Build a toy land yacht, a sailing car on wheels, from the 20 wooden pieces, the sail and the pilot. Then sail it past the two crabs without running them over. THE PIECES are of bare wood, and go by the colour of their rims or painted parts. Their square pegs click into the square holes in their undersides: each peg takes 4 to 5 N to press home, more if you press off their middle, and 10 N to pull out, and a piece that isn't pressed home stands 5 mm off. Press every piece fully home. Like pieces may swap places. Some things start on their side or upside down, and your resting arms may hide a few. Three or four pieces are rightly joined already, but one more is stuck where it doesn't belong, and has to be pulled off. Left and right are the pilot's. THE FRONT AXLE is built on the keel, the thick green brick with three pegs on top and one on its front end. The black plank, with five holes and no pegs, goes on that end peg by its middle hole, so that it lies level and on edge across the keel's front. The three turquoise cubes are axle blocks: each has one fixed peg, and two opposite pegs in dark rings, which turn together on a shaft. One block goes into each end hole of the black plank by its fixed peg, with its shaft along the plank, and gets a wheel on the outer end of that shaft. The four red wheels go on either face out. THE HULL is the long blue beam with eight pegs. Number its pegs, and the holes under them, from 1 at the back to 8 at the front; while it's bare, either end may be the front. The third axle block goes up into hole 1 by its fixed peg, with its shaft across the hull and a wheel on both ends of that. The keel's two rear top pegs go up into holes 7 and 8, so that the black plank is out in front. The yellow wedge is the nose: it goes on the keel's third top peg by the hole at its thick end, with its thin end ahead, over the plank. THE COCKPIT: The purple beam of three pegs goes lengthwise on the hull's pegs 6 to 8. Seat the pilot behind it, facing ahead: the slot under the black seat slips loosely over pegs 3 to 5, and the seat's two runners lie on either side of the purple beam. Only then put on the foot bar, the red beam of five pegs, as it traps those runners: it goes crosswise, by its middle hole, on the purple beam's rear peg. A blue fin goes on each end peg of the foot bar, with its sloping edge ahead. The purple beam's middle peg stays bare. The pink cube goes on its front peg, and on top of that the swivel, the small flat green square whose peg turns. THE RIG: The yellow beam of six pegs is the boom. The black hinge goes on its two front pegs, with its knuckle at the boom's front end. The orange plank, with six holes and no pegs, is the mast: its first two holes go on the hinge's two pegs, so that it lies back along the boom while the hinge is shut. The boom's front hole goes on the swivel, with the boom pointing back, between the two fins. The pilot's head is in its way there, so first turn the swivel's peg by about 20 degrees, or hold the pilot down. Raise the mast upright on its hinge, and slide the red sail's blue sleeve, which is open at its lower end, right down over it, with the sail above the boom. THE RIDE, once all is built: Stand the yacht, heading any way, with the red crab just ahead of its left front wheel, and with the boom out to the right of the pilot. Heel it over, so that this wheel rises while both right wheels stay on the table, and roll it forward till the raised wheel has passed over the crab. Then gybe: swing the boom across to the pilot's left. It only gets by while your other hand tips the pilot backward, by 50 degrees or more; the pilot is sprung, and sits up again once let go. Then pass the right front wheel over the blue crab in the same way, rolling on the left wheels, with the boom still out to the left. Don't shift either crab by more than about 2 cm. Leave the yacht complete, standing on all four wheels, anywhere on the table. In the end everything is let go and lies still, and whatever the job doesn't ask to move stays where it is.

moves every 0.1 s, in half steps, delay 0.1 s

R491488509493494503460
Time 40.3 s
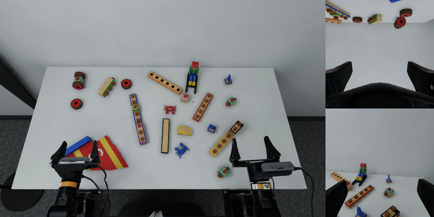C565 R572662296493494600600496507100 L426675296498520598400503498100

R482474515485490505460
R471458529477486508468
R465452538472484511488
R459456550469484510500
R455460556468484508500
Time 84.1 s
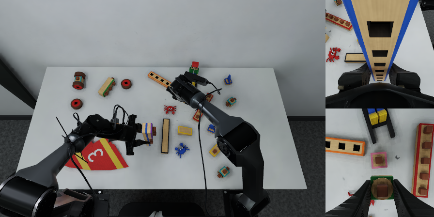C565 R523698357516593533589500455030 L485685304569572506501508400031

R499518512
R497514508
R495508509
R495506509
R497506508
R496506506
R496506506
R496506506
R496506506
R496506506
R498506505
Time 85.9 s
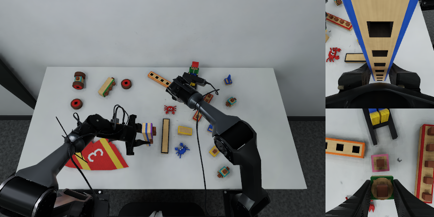C565 R523700359518593534590499456030 L485685304569572506501508400031

R502506499497488503490
R503500497496492502490
R505496496
R505496496
R505496498
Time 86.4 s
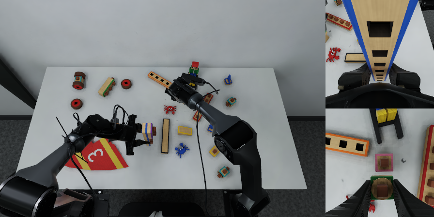C565 R522702359515593534592500461030 L485685304569572506501508400031

R507496497
R507496497
R505494496
R505494496
R505496496
R505496496
R505496496
R505494496
R505496496
R505496496
R505494498
R505494498
R505496496
R505494496
R505494496
R505494496
R505496496
R505496496
R504496498
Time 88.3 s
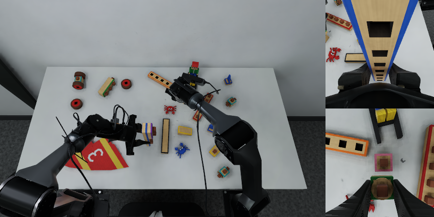C565 R522702359515593534592500461030 L485685304569572506501508400031

R504498498
R504498498
R504498498
R504498498
R504498498
R504498498
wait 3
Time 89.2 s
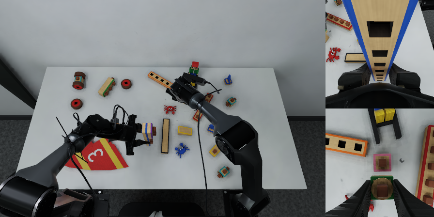C565 R523701359514593533592500461030 L485685304569572506501508400031

hold
R502498499
R505496498
R504498498
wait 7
R507500516
R512498527
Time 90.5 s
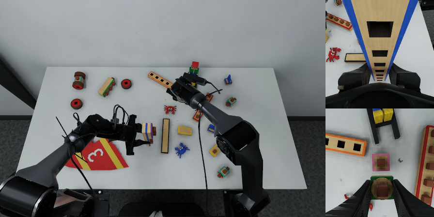C565 R523701359514593533592500461030 L485685304569572506501508400031

R511498530
R511504528
R508508523
R509508520
R510508517
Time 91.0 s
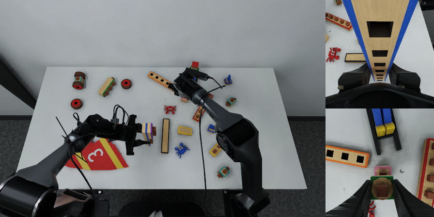C565 R525699364513593535592502461030 L485685304569572506501508400031

R508506514
R506512508
R502516504
R501520502
R501520502
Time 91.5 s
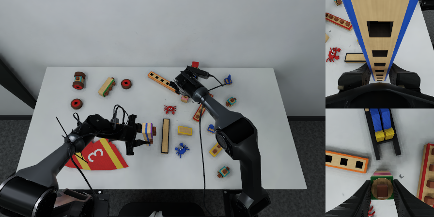C565 R526700366513593535592501461030 L485685304569572506501508400031

R501516502
R502514499
R502514499
R502514499
R500512500
R501512502
R501512502
R501512502
R501512502
R501512502
R501508502
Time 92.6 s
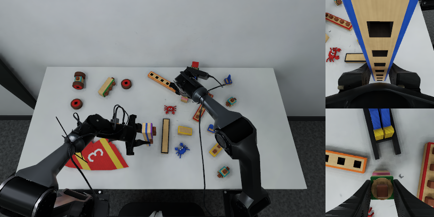C565 R526702366514593533592500461030 L485685304569572506501508400031

hold
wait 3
R499502503
R499506503502498499490
R499506503
R499504503
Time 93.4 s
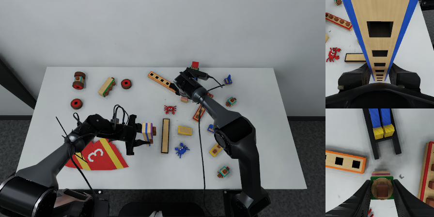C565 R526703366514593533592500461030 L485685304569572506501508400031

hold
R502504499
hold
hold
hold
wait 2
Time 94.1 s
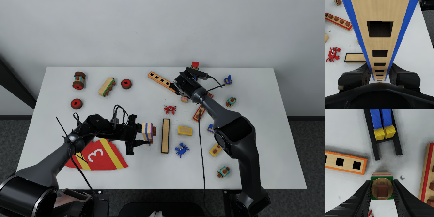C565 R526703367514593534592500462030 L485685304569572506501508400031

R501502497
hold
hold
hold
hold
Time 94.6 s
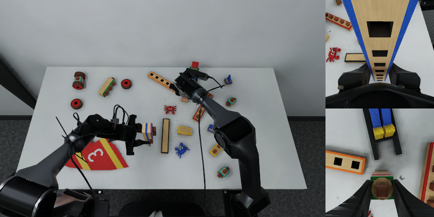C565 R527704366514593534592500462030 L485685304569572506501508400031

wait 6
R500500500
hold
R500502500
R498502501
R498504501
R498504501
R500506500
R500506500
R499508498498502501490
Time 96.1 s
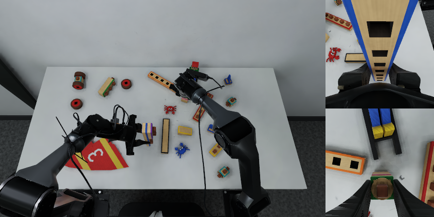C565 R527705366514593534592500461030 L485685304569572506501508400031

R499506498
R501504497
R499504498
R499504498
R499504498
R499504498
R499504498
R499504498
R499504498
R499504498
R499504498
R499504498
R499504498
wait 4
R502514495497500499490
R504526489495500498490
R506536484492500497490
R510548478489500494490
R512558473486500493490
R514566467483502492490
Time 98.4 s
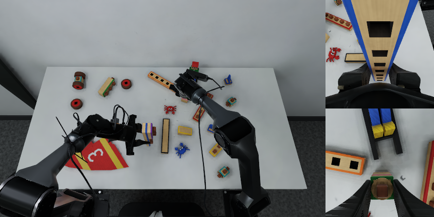C565 R527706366514593533592500461030 L485685304569572506501508400031

R516568464481502493490
R518576457478502490490
R520582451479502488490
R522590448478502486490
R523590450478502490490
R524588452475502494490
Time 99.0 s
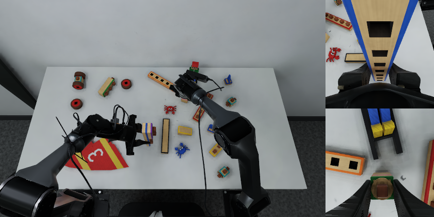C565 R527706366514593534592501460030 L485685304569572506501508400031

R522586452471500494490
R520586453468500493490
R519586454468500488490
R516586453468500484490
R519588450471500485490
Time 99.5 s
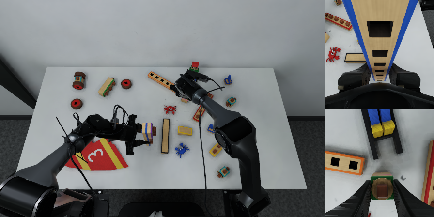C565 R527706366513593533592501460030 L485685304569572506501508400031

R521590449476500487490
R514556472488498492490
R507524492497498497490
R504510500501498497490
R502496505504498498490
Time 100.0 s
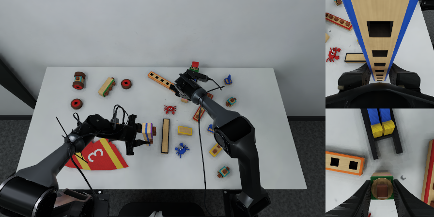C565 R527706366514593533592501460030 L485685304569572506501508400031

hold
R503504501
R503504501
R504504500
R505504502
R504504500
R503504501
R503504501
R504504500
R505504502
R504504500
R503504501
R503504501
R504504500
R504504500
R504504500
R504504500
R504504500
R504504500
R504504500
R503504501
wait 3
R500504500500498500524
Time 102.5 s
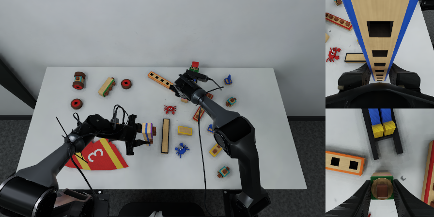C565 R527706366514593534592500461030 L485685304569572506501508400031

R500502500500498500524
R500502500500500500515
R499494503
R500490504
R500490504
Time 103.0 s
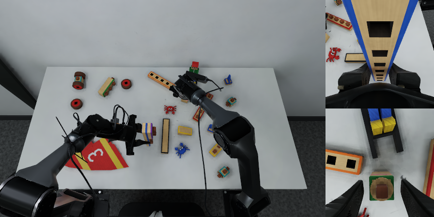C565 R527708366514593533592499461052 L485685304569572506501508400031

R500490504
R500490504
R500490504
R500492504
R500492504
R499492503
R499492503
R499492503
R500492504
R500492504
R499492503
R501494502
R501496502
R501496502
R501494502
R501494502
R501496502
R501496502
R500496500
R500496500
R500496500
R501496502
R501496502
R501496502
R500496500
R496468491 L500496513508496503490
R492440482501500502500 L496492526517492508490
R493440484 L495492527517492508490
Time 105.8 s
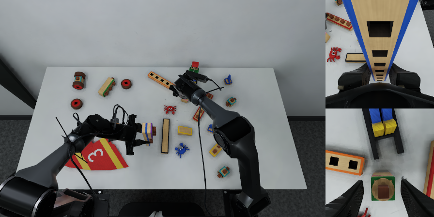C565 R527706366514593534592500461052 L485685305569572508502509400031

R485426481501498511500 L495486533521490508490
R476420476500496520500 L495482537524486509490
R471412471498496525500 L497480541526486510490
R471408469498494529500 L495476546530482508490
R469410466500492533500 L493472552532480507490
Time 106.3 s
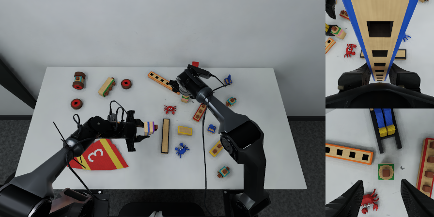C565 R524692363505594535592509461052 L484683311563574524508524403031

R472420469499492531500 L493472547529482506490
R473422464498492534500 L493472547529482506490
R471426460496490535500 L491470548531480506490
R474436461496490530500 L493470543528482505490
R472436458497488532500 L492466545532480503490
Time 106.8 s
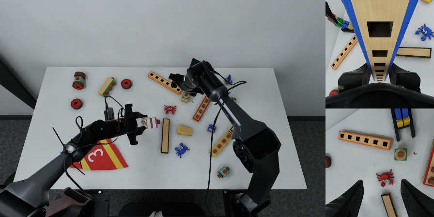C565 R518675357483592535589530465052 L483679319555570546519543412031

R468436453496486535500 L492464545534480502490
R474446461496488530500 L493470538529482502490
R468442459498486534500 L493466538532482498490
R464438455497484537500 L496460539539480498490
R472452462498486529500 L497468532530486497490
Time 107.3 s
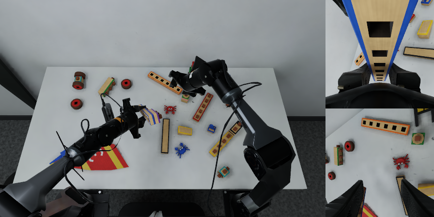C565 R514663350461587531583548470052 L483673327548559565529559425031

R467448462498486534500 L501460530533486496490
R466446459495486537500 L504456529537484494490
R460440455496484544500 L509450524544484491490
R458438456496484548500 L512448521547486487490
R458442462496486548500 L520448511545492484490
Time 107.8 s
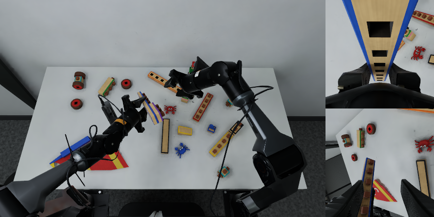C565 R508653343439575524571566474052 L484666332542539582538574445031

R460446470495488546500 L529444500547496483490
R459466482499492536500 L531450490541500484490
R459484492500496524500 L527458488534502487490
R462496500503498516500 L520468486525504488490
R468500502503498512500 L518474487522504490490
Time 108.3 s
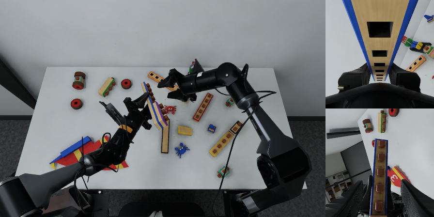C565 R502648339422560518555580475052 L489658331543512589549580466031

R473504499502498508500 L514484492515504495490
R482506499 L512486492514504496490
R489504501 L511488491512504497490
R491502500 L514486487513504494490
R493502499 L514486487513504494490
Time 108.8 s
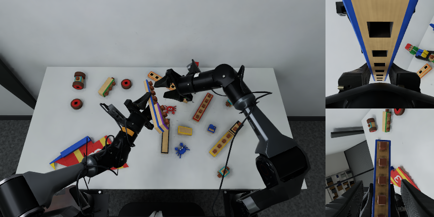C565 R499648339420557518553582476052 L491655330545503589552581471031

R493502499 L514486487513504494490
R493502499 L511488491512504497490
R491502500 L508492494508502498490
R493502499 L506496495507502501490
R493502499 L506498495
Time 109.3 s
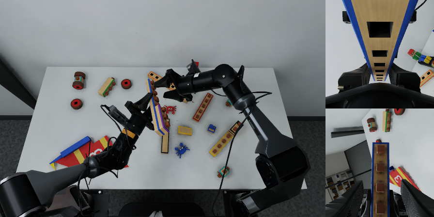C565 R499648339420557518552582476052 L492653329546497589554580474031

R493502499 L505500496
R493502499 L505500498
R496502500 L505500498
R496502500 L505500498
R496502500 L505498498
R496502500 L505498498
R496500500 L505498498
R496500500 L505498498
L505498498
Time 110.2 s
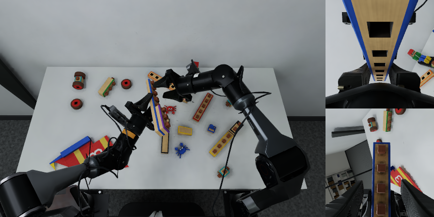C565 R499648339419556518552582476052 L492653328546497589554580475031

L505498498
L505498498
L503498497
hold
hold
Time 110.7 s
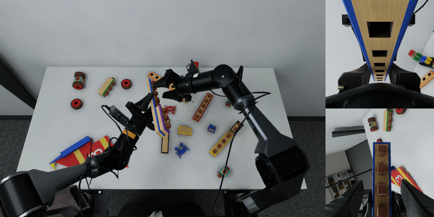C565 R498648339419556518552582476052 L493653328547496588554581476031

hold
hold
R488508503499504498500
R476514505500508496500
R478514505498508496500
R483516506498506496500
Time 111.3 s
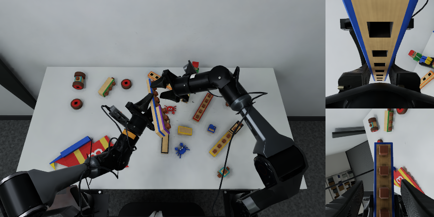C565 R495649339419556519551582476052 L493653328547495588554581476031

R485516507
R488514508
R487512506
R488510508
R490508507
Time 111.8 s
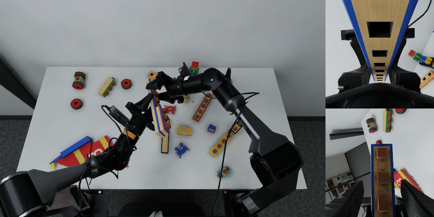C565 R492652340420557519552581474052 L493653328547495588553581476031

R490504507
R492502506
R496498506
R499496507
R501494506
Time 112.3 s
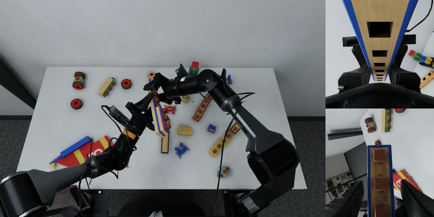C565 R490654340420558519552581474052 L493653328547495588553581476031

R501492506
R502492504
R502492504
R502492504503502501464
R502492504503502501464
R502494504502500499479
R503494503502500499486
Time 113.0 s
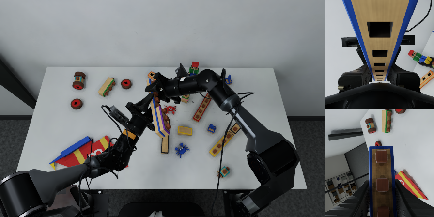C565 R490654341420557520552581474031 L493653328547496588553581476031

R503494503502500499486
R503494503502500499486
R503494503
R503494503
R501494502
R501494502
hold
R500494500 L501502502497500499522
R499490498501502502490 L501502502497500499522
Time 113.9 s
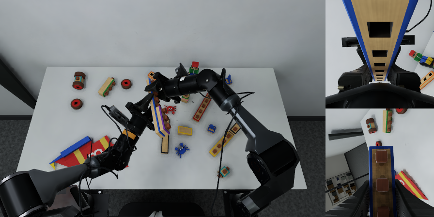C565 R490654341420557520552581475031 L493653328547495588554581477034

R499490498 L502502499498500501516
R499492498
R500492500
R503492501
R503492501
